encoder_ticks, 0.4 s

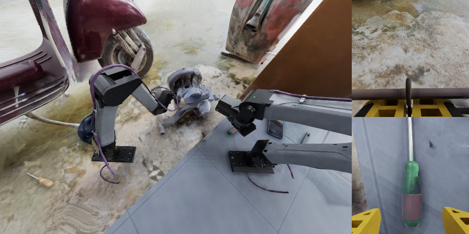R joints 47 69 40 -69 28 107, 149 -292 262, 26 -41 -87, -85 -53 0, 55. L joints -42 126 51 32 -45 -49, 402 140 153, 85 19 -49, 34 -92 22, 2. Camera -83 2 736, 49 4 -87, 4 -100 -2
2586,2833,2500,1260,2368,3270,55,1574,3485,2627,2407,1534,1493,2

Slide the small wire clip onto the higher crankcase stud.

2587,2824,2532,1232,2368,3265,56,1563,3493,2662,2367,1524,1478,0
